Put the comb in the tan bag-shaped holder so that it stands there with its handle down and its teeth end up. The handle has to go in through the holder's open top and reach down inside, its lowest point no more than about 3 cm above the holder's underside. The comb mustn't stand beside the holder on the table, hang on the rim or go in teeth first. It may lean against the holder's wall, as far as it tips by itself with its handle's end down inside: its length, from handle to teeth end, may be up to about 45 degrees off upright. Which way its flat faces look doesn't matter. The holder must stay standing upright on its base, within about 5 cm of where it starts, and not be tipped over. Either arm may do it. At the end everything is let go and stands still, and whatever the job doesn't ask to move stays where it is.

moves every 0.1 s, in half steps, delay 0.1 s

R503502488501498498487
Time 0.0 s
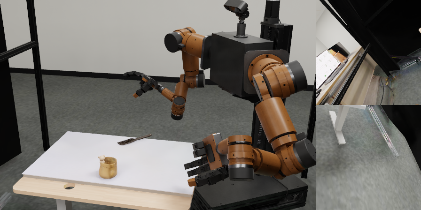C520 R458685828428563471537500407150e543677865 L532684571413535464462501593151e617668562

R505502476504496495487
R506502472504496495500
R506502472502496494500
R505502481502496494500e514500491
R505500481503496497488e514500491
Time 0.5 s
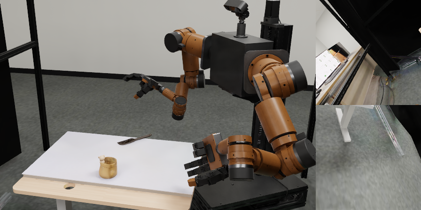C520 R460685823432567471540501408138e544677863 L532684571413535464462501593151e617668562

R507502477504496495488
R505502472502496494500
R506500472502496494500
R506500472504496495500
R506500474504496495500
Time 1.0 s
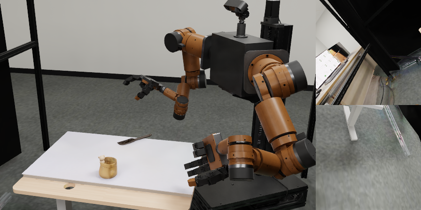C520 R461686816436571471543502410125e545678860 L532684571413535464462501593151e617668562

R506500474502496494500
R506500474502496494487
R506500474504494495487
R506500472504494495500e487504490
R506500472502496494500e484504487
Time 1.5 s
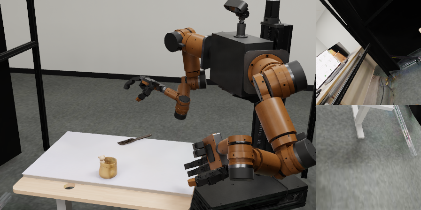C520 R463686809441576472547504412112e545678857 L532684571413535464462501593151e617668562

R505500472501496496500
R506500472504496495500
R506500472504494495500
R506500472502494494500
R504500484
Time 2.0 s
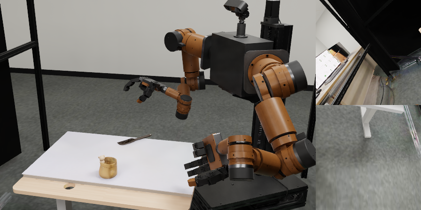C520 R464686801446580472551504414112e543679853 L532684571413535464462501593151e617668562

R504500484501498498488e482502491
R505500476504496495488e478504485
R505498470504494495500
R506500472503496497500
R506500474504496495500
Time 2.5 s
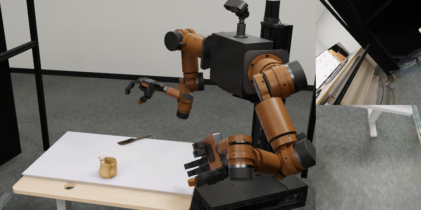C520 R466686796451583473554505416099e541679850 L532684571413535464462501593151e617668562

R506500472502496494500
R506500472502496494500e483502483
R506500472504496495500e479502483
R503498482
R502500484501496496488
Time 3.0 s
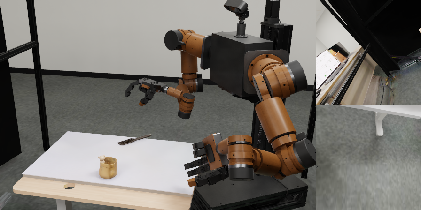C520 R467686789455586474557505418099e538680845 L532684571413535464462501593151e617668562

R505502476502496494488
R506502472502496494500
R506502472504494495500e484500481
R506502472504496495500e479500481
R506500472504496495500
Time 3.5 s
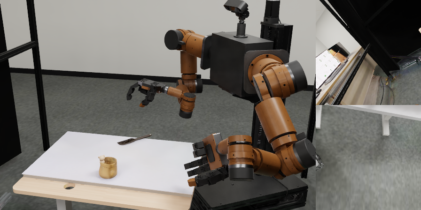C520 R469687782461589476561505421086e537680841 L532684571413535464462501593151e617668562

R506500472502494494500
R506502472502496494500
R504500484
R504502484501496496488e481500488
R505504476504496495488e477498482
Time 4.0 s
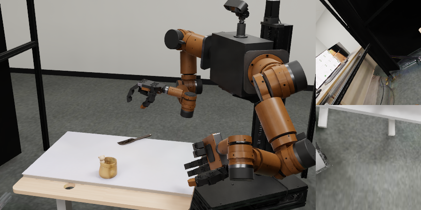C520 R470688776466591477564504423080e536679836 L532684571413535464462501593151e617668562

R505502472504496495500
R506504472504494495500
R506504472504496495500
R506504472502496494500
R506504474502496494500e482496480
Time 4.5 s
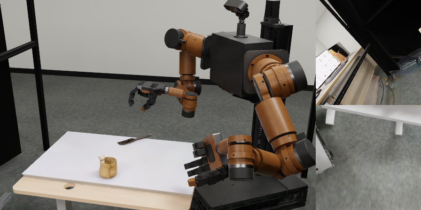C520 R471689769471594480567504426074e533679831 L532684571413535464462501593151e617668562

R506504474504496495500e479496477
R503498482
R504502484501498496488
R507508477504496495488
R506508474504494495500
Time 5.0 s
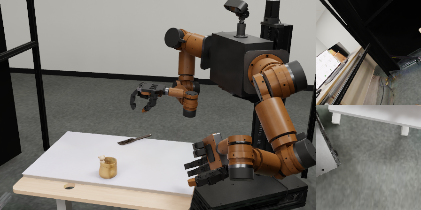C520 R473690763476595482569504428061e531678827 L532684571413535464462501593151e617668562

R506506474502496494500e483494478
R506506474502496494500e480492475
R505504472503494497500
R506506474504496495500
R508508475504496495500
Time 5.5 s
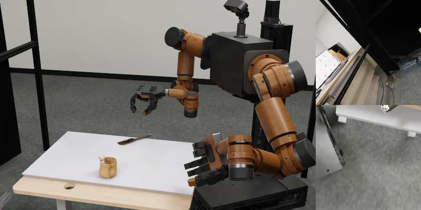C520 R474692756482597484573503431061e529676822 L532684571413535464462501593151e617668562

R504504484
R504504484501498496500
R505508476502496494500e481490477
R506506474503496497500
R506508474504496495500
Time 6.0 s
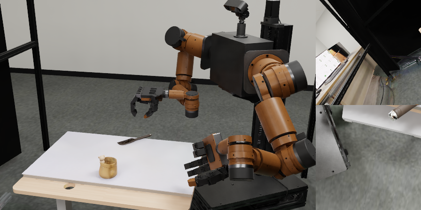C520 R476695751486598487575501434061e526674817 L532684571413535464462501593151e617668562

R506508474502496494500
R504506478503496497500
R504506480503496497500
R505506483
R504504484501498496500
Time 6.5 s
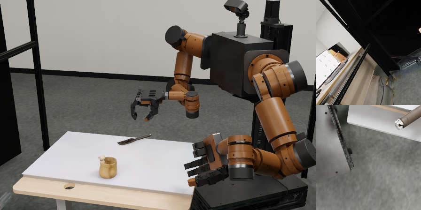C520 R477697745491599489577500436061e523672812 L532684571413535464462501593151e617668562

R503502486
R503504486501498498500
R503504488503496499500
R503504488
R504504491501498498500
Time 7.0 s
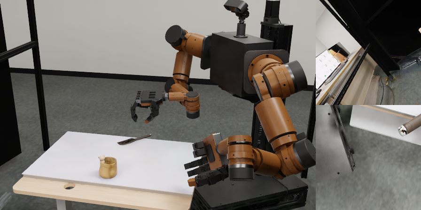C520 R478698741493599491578500438061e521670809 L532684571413535464462501593151e617668562

R503502493
R501504492501500498500
R501502492
R503500493501498498500
R502502494
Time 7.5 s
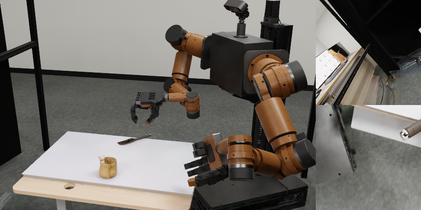C520 R478699739495600492579499438061e520669806 L532684571413535464462501593151e617668562

R502502494
R502502494
R502502494503498499500
R501502496
R500500496
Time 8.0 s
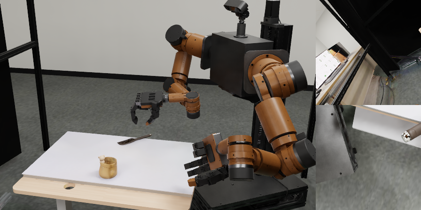C520 R478700738496600493579499439061e519668805 L532684571413535464462501593151e617668562

R502502494
R502502494
R502500494501498498500
R502502494
R501502496
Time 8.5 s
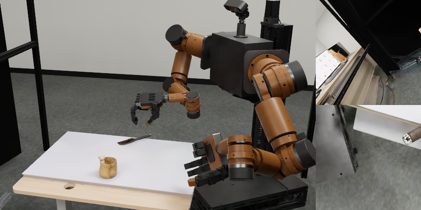C520 R479700737497600493580499440061e519667804 L532684571413535464462501593151e617668562

R501502496
hold
hold
Re491496496
Re491496496
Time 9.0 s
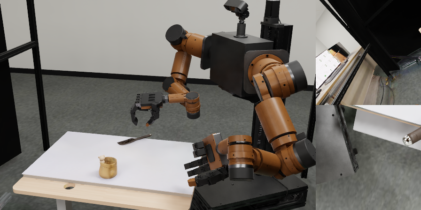C520 R479701736497600493580498440061e518667804 L532684571413535464462501593151e617668562

hold
hold
hold
R501512498503500499500
R501524498504498500500
R503526499
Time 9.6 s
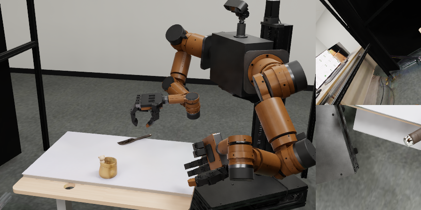C520 R479703736497600494580499440061e518666803 L532684571413535464462501593151e617668562

R503522499504500501500
R503522499
R501520498504498501500
R500518500
R501516498
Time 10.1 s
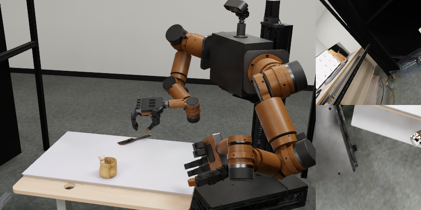C520 R479709736496600497581501441061e519666802 L532684571413535464462501593151e617668562

R501516498
R500514500504500501500
R500512500
R501510498
R500510500
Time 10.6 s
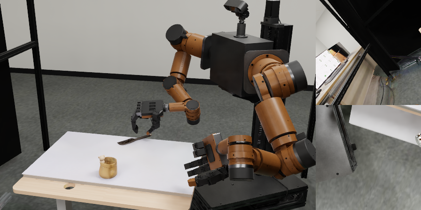C520 R479713735496600499581503441061e519664800 L532684571413535464462501593151e617668562

R500506500
R500506500
R501508498
R501508498
R500504500
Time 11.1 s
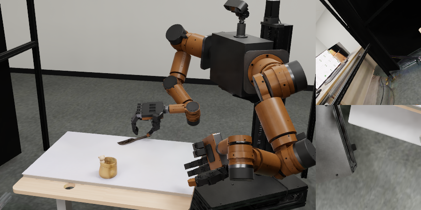C520 R479715735496600499581503441061e519664800 L532684571413535464462501593151e617668562

R500504500
R500506500
R500506500
R500504500
R500504500
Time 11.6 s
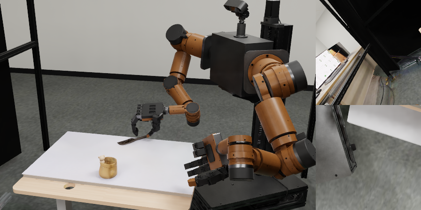C520 R479717735496600499581503441061e519664799 L532684571413535464462501593151e617668562

R500504500
R500504500
hold
R500504500e492492493
R500504500e492492493
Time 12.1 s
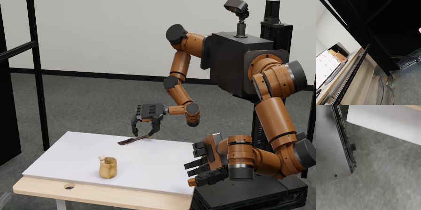C520 R479718735496600499581503441061e519664799 L532684571413535464462501593151e617668562

R499502497
R500504500
R502504501
hold
hold
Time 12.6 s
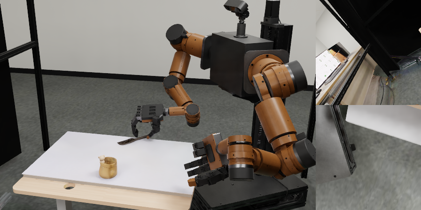C520 R479719735496600499581503441061e519663798 L532684571413535464462501593151e617668562

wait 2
R500502500502500501487
R498504499501500503487
R498504499499500502493
R500504500500498500493
hold
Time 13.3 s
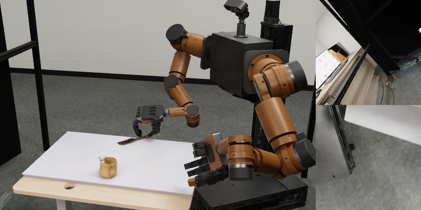C520 R479720735495600499581504441039e519663797 L532684571413535464462501593151e617668562

R500502500
R500504500500500500493
R500504500500500500493
R500504500
R500504500
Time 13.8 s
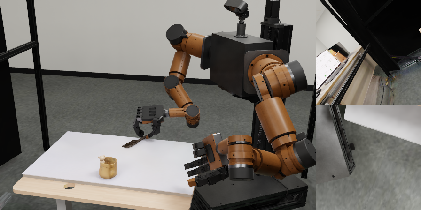C520 R479721735495600499581504442031e519663798 L532684571413535464462501593151e617668562

R500504500e497492490
Re495490490
R498502499
R500504500
hold
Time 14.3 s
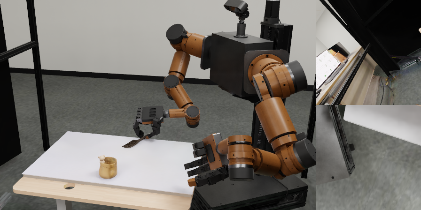C520 R479722735495600499581504442031e519662797 L532684571413535464462501593151e617668562

hold
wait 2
R499500502502502501495
R499500502502502501495
R498500499500500500493
R499504502501500498493
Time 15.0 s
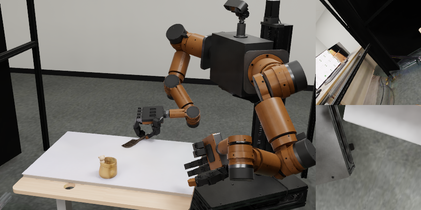C520 R479721735494600500581504441024e519661796 L532684571413535464462501593151e617668562

R501500503500500500493
R502498501500500500494
R500498500500500500495
R500500500500500500495
hold
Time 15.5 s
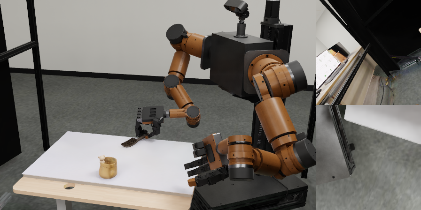C520 R480722735495600500581504441005e519661796 L532684571413535464462501593151e617668562

hold
hold
hold
R498490499
R499482497
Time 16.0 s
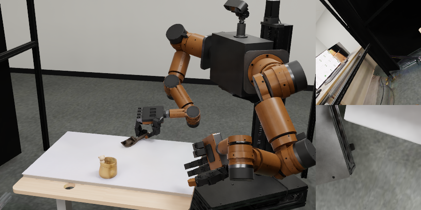C520 R480721735495600500581504441003e519661796 L532684571413535464462501593151e617668562

R501480492
R503478486
R504476484
R504476484
R501484487
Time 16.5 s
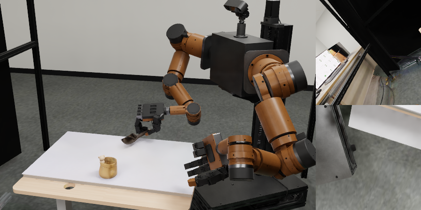C520 R480715733495600500581504441003e517659793 L532684571413535464462501593151e617668562

R498492493
hold
hold
hold
R503496497498496499500 L500496511503502499495
R504494495494494500500 L501494524506504500495
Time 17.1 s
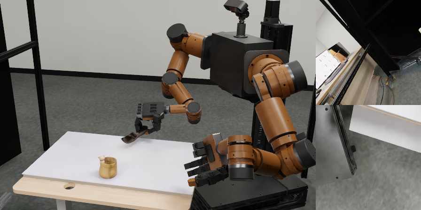C520 R481714731495600499581504442003e516656791 L532684571413536465463501593149e618668561

R502494494494494500500 L501492526508506501493e517488483
R501496496 L500496517504504500495e525480473
R502494494496496499500 L506500517503504497493
R505492493494494498500 L506494524507504498493
R505492493494492500500 L503492525506506500494e516484481
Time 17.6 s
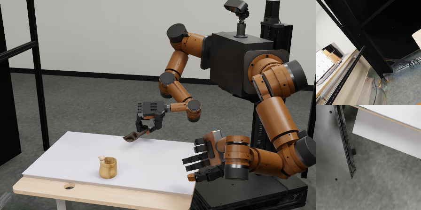C520 R482712730496600494584500446003e512656793 L533682577412538470466495594133e620666559

R505492493492492499500 L501492524507506498495e521478474
R505492493494494498500 L506496524506506496500
R501496496 L503496514
R502494494496496500500 L502494516504502501495e513490488
R506492491492492499500 L504492523506504500495e514488486
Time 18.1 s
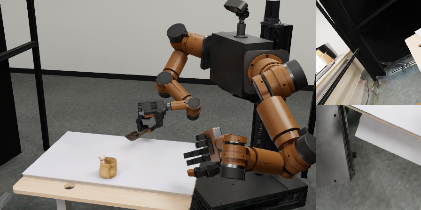C520 R483710728497599489587497451003e508657795 L533680583411540476470490595126e622663556

R506492491492492499500e489510517 L508496524507506498493
R506492491494492500500e493512517 L505492526509506499495
R507494492494492498500 L505492526507506498500
R506492491494494498500 L504492523506506500500
R506492491492492499500 L504490523506504500495e505492493
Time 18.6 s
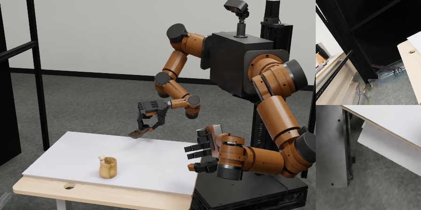C520 R485708725500598482591493458003e505658798 L535678590411542484475484596118e622662555

R509492488492490499500 L506490524507504498495e506492491
R509492488494492498500 L508492524507506498493
R507490488492492499500 L506490524507506498495
R507492488492492499500e493510517 L506492524507506498496
R508494490493492497500e495510517 L506492524508506501495
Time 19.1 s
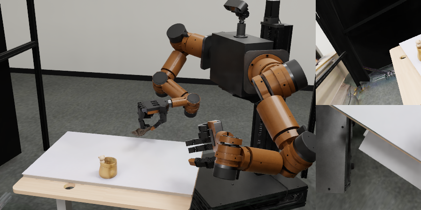C520 R487705721503597474594489467003e502658800 L536675597410544491480477595105e622662555

R508494490493492497500 L506490524508504501493
R507492488492492499500 L506490524507504498495
R508492486492492499500 L506490524507506498495e497496497
R510494487494492500500 L506490524507506498494
R510492487492492499500 L508492524507506498500
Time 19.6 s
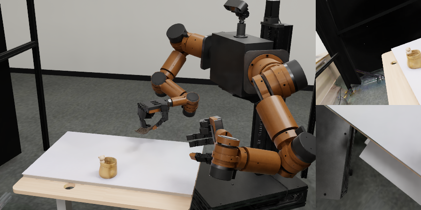C520 R490703718507594467596485476003e499659803 L538673603410544499485470594091e621662556

R510492487492490499500 L506490524506506500500
R510494487494490500500 L506490524506504500495
R508494486492492499500 L505490526509504499495
R508494486492492499500e497506512 L505492526509506499493
R510494485494492498500e497506512 L506492524506506500495
